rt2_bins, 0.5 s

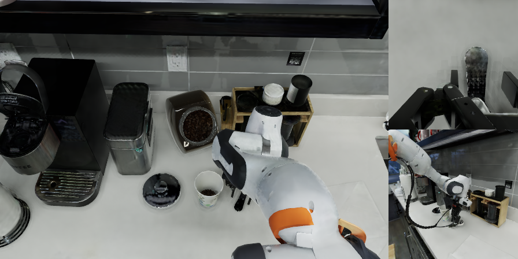R 543 43 29, -26 8 -96, 35 94 -1, 52. Camera 84 144 972, 60 7 -79, 11 -99 0

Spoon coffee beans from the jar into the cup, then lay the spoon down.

0 126 129 120 128 128 128 103
